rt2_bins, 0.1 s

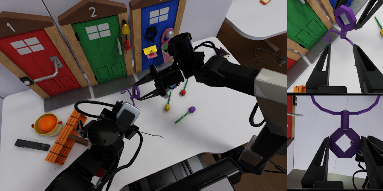R 315 -1 235, 6 91 -40, -98 -2 -18, 42. L 275 50 241, 76 -52 -39, -64 -66 -38, 33. Camera 66 70 677, 46 -16 -88, -34 -94 0

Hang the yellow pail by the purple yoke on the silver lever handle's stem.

0 128 128 128 128 128 128 255 132 125 126 128 128 128 166
